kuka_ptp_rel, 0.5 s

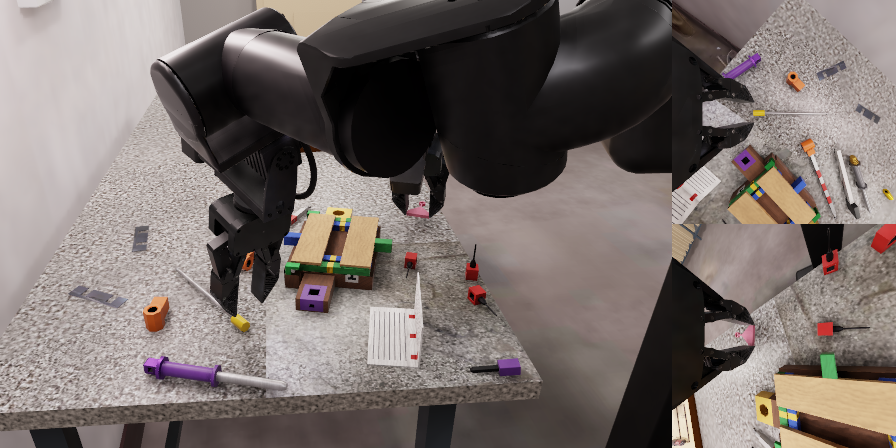R joints -93 -12 124 -103 -118 74 -34, 255 -156 38, -4 -37 -93, 99 -11 0, 41. L joints -64 46 -69 -93 86 73 18, 468 199 61, 18 -14 -97, -61 -79 0, 39. Camera 242 755 499, 16 -86 -48, -98 -18 0

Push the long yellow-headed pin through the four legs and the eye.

R: PTP_REL {A1 0.11, A2 -0.09, A3 0.04, A4 0.02, A5 0.17, A6 0.03, A7 0.14}
R: GRIP(0.0)
L: PTP_REL {A1 0.61, A2 -1.48, A3 -1.34, A4 2.01, A5 -2.99, A6 -1.83, A7 -2.06}
L: GRIP(27.2)
